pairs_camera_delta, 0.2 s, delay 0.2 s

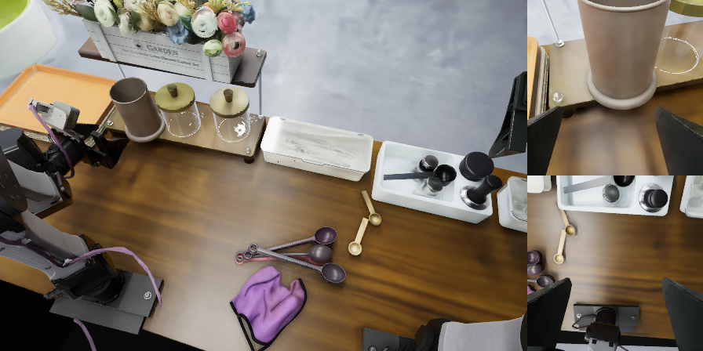R 384 -32 467, 8 6 99, 98 18 -9, 87. L -364 -98 750, 44 -70 56, 90 39 -21, 87. Camera 694, 0 -52 -85

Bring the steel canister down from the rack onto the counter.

L: position x=+14 y=-4 z=+14 rotation rx=-0.3 ry=+3.1 rz=-0.1
